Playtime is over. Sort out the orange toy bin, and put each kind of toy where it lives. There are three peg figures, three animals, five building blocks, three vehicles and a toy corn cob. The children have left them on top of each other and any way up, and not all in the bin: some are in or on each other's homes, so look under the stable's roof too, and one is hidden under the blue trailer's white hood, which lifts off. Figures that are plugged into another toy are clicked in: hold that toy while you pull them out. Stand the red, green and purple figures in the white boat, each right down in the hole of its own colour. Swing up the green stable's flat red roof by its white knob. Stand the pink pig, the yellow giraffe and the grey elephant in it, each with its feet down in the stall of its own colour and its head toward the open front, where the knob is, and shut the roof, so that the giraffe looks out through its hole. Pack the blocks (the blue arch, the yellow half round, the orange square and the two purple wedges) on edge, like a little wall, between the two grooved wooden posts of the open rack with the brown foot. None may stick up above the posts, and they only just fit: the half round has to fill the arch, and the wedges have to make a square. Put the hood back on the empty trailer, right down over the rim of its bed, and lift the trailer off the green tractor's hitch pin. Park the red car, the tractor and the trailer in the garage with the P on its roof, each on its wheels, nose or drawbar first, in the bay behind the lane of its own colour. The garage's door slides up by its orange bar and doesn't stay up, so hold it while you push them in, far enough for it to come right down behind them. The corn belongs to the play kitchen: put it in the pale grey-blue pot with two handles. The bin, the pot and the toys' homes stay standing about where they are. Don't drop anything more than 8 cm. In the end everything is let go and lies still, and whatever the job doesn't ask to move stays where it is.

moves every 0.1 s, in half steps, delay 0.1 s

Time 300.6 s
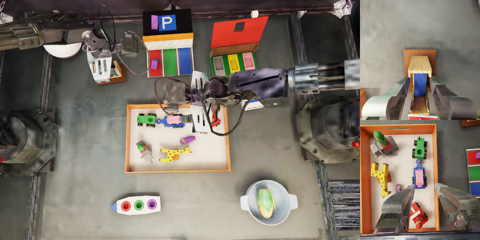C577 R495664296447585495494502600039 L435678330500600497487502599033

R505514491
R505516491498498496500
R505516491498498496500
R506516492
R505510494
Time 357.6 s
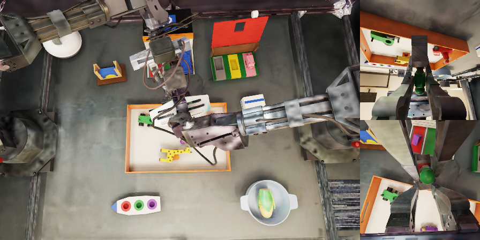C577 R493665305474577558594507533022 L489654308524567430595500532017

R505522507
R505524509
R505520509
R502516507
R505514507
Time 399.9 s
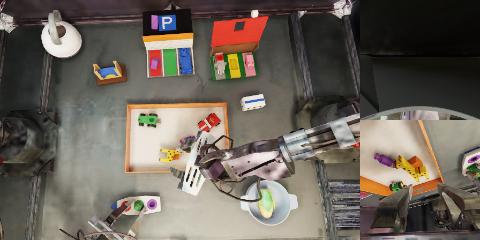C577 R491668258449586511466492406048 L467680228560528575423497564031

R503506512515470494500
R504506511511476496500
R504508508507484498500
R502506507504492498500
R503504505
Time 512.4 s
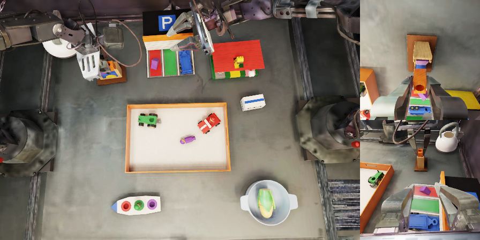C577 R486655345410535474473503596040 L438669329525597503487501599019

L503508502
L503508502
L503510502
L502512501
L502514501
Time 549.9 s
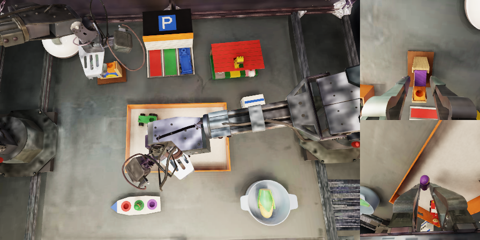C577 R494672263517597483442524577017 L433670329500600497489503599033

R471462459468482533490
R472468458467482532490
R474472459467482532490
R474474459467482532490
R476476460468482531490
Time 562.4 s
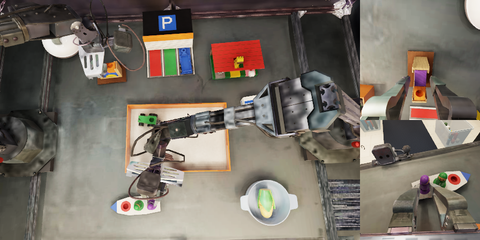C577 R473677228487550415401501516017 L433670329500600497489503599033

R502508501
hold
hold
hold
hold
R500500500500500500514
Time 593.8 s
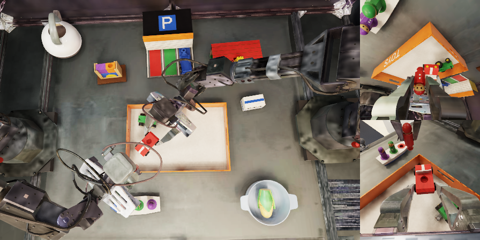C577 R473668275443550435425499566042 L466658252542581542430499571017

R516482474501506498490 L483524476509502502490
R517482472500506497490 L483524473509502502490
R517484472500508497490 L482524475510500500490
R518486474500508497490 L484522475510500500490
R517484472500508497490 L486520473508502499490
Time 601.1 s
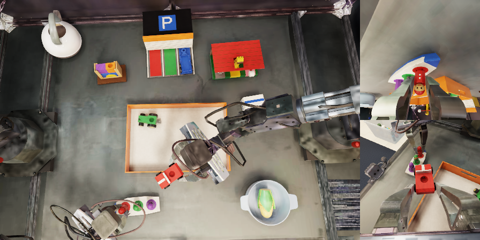C577 R491654253433555451443503582042 L456678224541581542431498572017

L502502514486498504490
L501504511488500506490
L501504511489500504490
L502504507493498502490
L501502506
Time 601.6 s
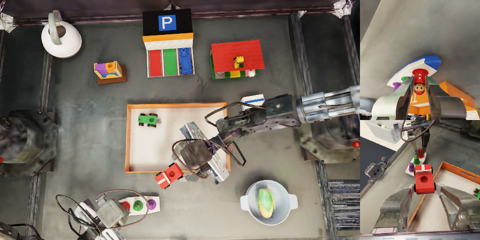C577 R491654253433555451443503582042 L456679225539586534430503572017

L501502506
L501502506
L501502506
L501502506
L499504507
L501502506
L501502506
L501502506
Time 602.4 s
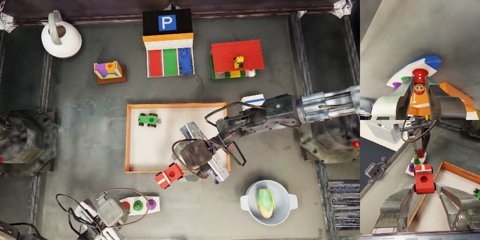C577 R491654253433555451443503582042 L456679225538586534430503571017

L501502506
L499502504
L501502506
L501502506
L499502504
L499502504500502500515
L499502504500500500515
L502500504500500500511
hold
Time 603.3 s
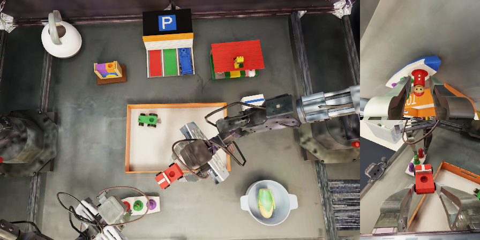C577 R491654253433555451443503582042 L456680225538587533430504571030

hold
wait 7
R501486498500504500490
R500472497500508500490
R499444507499516502490
R495416516499522504490
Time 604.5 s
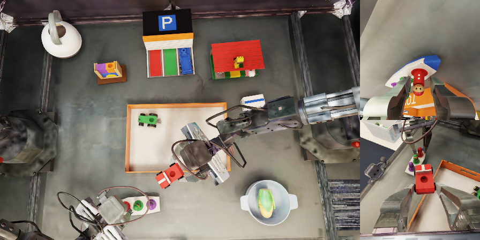C577 R492653253432556453446505584042 L456680226538586533430504571031

R488408534501528506490
R484412543504532508490
R481428549507530508490
R480440551507528508490
R483452548507522508490
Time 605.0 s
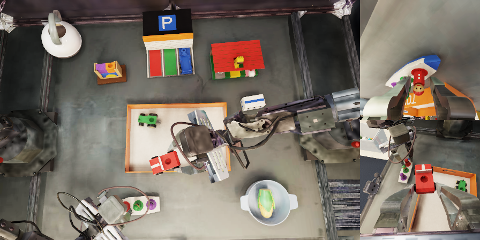C577 R490640261423557470468507594042 L456679226538586533430504571031

R482456545508520509490
R485460542507520508490
R484462539508518509490
R484464536510516510490
R485464532508514509490
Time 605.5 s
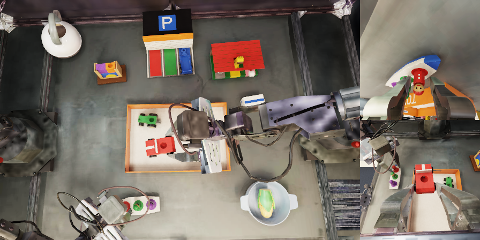C577 R488636270419557484486507599042 L456679225538586533430504571031

R484464530508516509490
R485464532507518508490
R483466535508520506490
R482466539508524506490
R479472549506530505490
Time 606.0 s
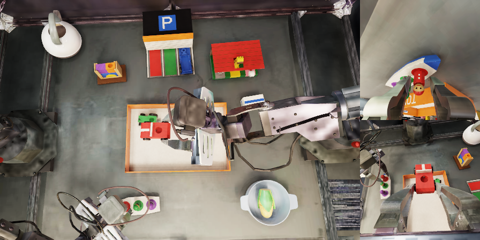C577 R486631278417556500503506600042 L456679225538586533430504571031

R477480558505536504490
R479484562505538504490
R479486565505540504490
R480490566506542502490
R479492568504544501490
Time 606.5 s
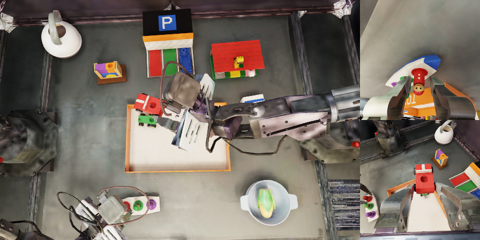C577 R484629291420554526533505594042 L456679225538586533430504571031

R481498569503544502490
R481500572503544502490
R481504575503544502490
R481506579503546502490
R480512583503546502490
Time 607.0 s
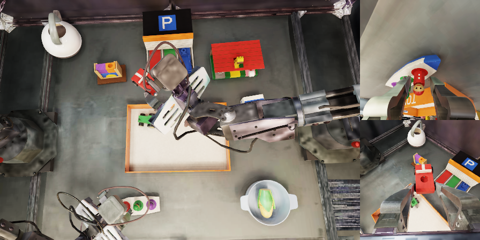C577 R481631304433554551563504578042 L456679225538586533430504571031

R480514583503546502490
R480516583505546504490
R481520585503546505490
R484524584503546505490
R488530585502546504490
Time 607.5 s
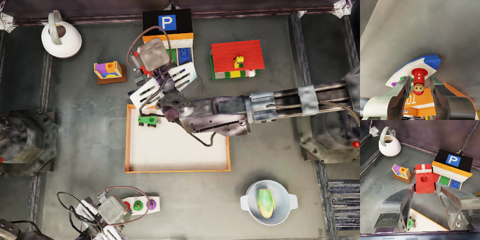C577 R478638319454554571585504552042 L456679225538586533430504571031

R493516561503532502490
R496520556503530502490
R495530557502532504490
R498528554502528504490
R499528553503526505490
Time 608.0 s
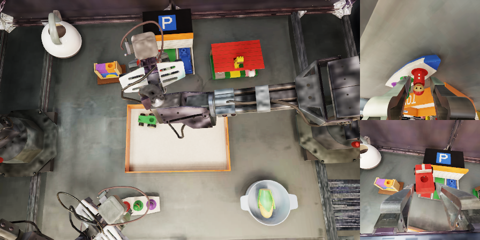C577 R477647329474554580596504529042 L456679225538586533430504571031

R499532546503524505490
R498532542503520502490
R499522537503516502490
R499508530503512505490
R500502526503510505490
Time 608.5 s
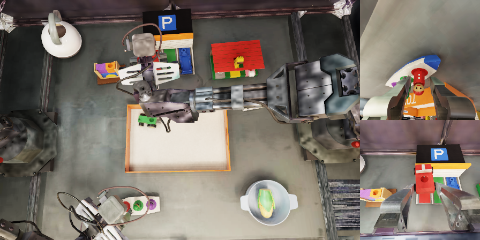C577 R477657336486554583599504515042 L456679225538586533430504571031

R500502523503508505490
R499502520503506505490
R501500521503506502490
R500498523503506502490
R500498523505506504490
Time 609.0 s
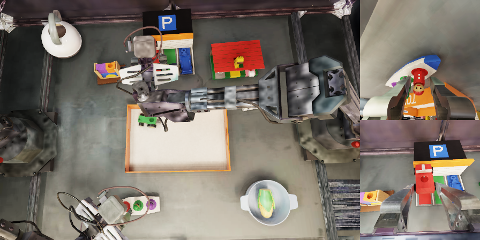C577 R477661337489554584599504511042 L456679225538586533430504571031

R500494523503506505490
R498490522503504505490
R498486519503504505490
R498484519503504505490
R499482517505502504490
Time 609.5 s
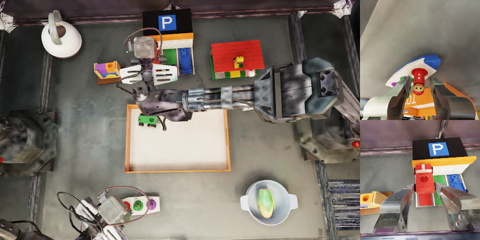C577 R477663338491554584600504508042 L456679225538586533430504571031

R500482516
R500482516
R502482517
R500484513
R499486507
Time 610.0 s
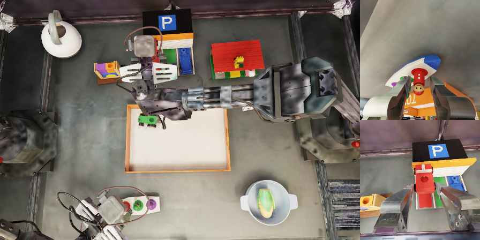C577 R477663339491553585600504508042 L456679225538586533430504571031

R499488504
R497490500
R498490499
R498490499
R498490499
R498492499
R498496499
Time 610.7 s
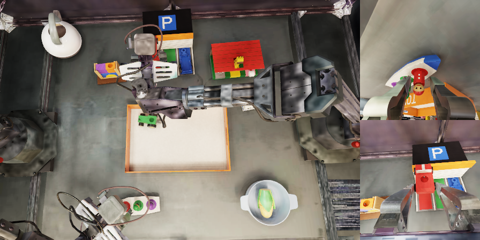C577 R477662340491552585600505508042 L456679225538586533430504571031

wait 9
R503506500
R505510497
R506522499
R504536498
R504550495
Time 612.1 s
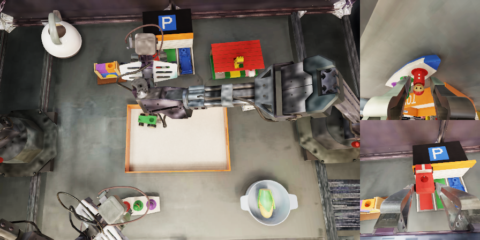C577 R477662340490552585599507508042 L456679225538586533430504571031

R507566498
R507580498499498492490
R507584498499498492490
R510582497499500492490
R511578499499500492490
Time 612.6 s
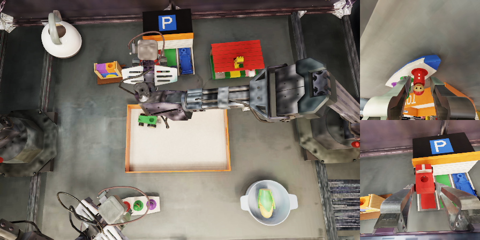C577 R476669340489551585599509508042 L456679225538586533430504571031

R511568499499500492490
R511562499499500492490
R510556497499500492490
R510552497501498493490
R508548496501498493490
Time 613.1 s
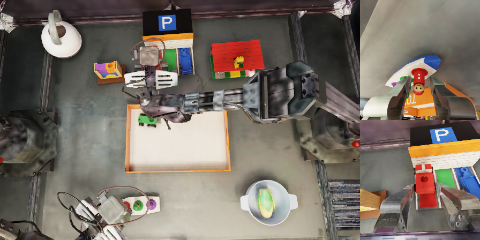C577 R476676340489552585599508508042 L456679225538586533430504571031

R511546499501500493490
R512548497499500492490
R508542499499500492490
R506538499498500493490
R506532499499500494490
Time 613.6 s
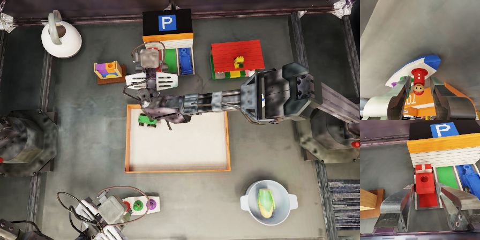C577 R476679340489552585599508508042 L456679225538586533430504571031

R506530499499500494490
R508530499499500494490
R508530499499500494490
R508530499499500494515
R507528498499500494515
R507522498499500494511
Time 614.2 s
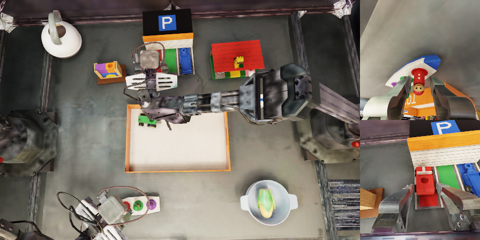C577 R476681340489552585599507508050 L456679225538586533430504571031

R506516499
R503508500
R503506500
hold
hold
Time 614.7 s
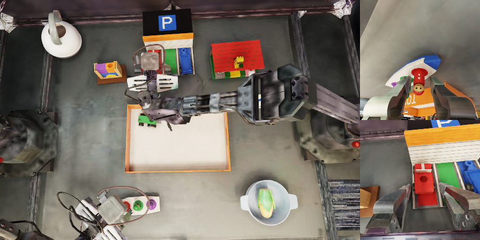C577 R477683340490552585600506508056 L456679225538586533430504571031

hold
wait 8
R500496497
R501494493
R504486482498496499500
R506476474498494499500
